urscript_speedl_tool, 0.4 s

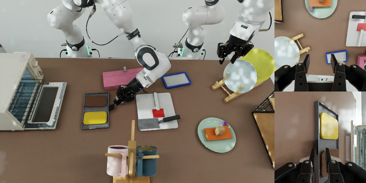R -86 847 552, -74 52 -43, -55 -83 -4, 20. L 403 575 594, 0 100 0, -100 0 -10, 50. Camera 894, 2 81 59, 100 -3 0

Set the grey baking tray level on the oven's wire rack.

speedl(in_tool([-0.001, -0.002, 0.032, 0.00, 0.00, 0.00]), a=5) # right
rq_move(196) # right
speedl(in_tool([0.000, 0.000, 0.000, 0.00, 0.00, 0.00]), a=5) # left
rq_move(109) # left
